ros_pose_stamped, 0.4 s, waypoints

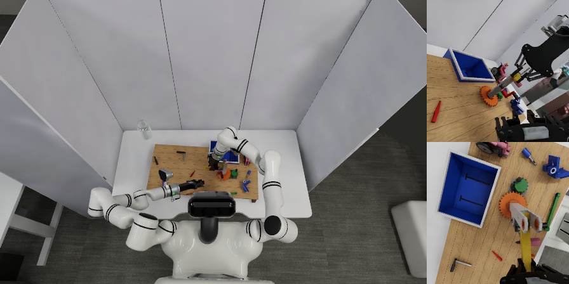R 377 -2 257, -6 22 -97, -96 -29 -1, 13. L 301 53 234, 38 -85 -37, -48 -52 70, 22. Camera -162 13 1510, 48 -2 -87, -1 -100 2
right_pose: {position: {x: 0.3773, y: -0.0021, z: 0.2570}, orientation: {x: -0.799, y: 0.590, z: 0.089, w: 0.074}}
right_gripper: {position: 0.0135}
left_pose: {position: {x: 0.3008, y: 0.0526, z: 0.2335}, orientation: {x: 0.818, y: -0.119, z: 0.304, w: 0.474}}
left_gripper: {position: 0.0219}

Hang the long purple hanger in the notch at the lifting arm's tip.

right_pose: {position: {x: 0.3619, y: -0.0116, z: 0.2571}, orientation: {x: -0.860, y: 0.497, z: 0.097, w: 0.064}}
right_gripper: {position: 0.0000}
left_pose: {position: {x: 0.3009, y: 0.0527, z: 0.2334}, orientation: {x: 0.818, y: -0.120, z: 0.304, w: 0.474}}
left_gripper: {position: 0.0214}
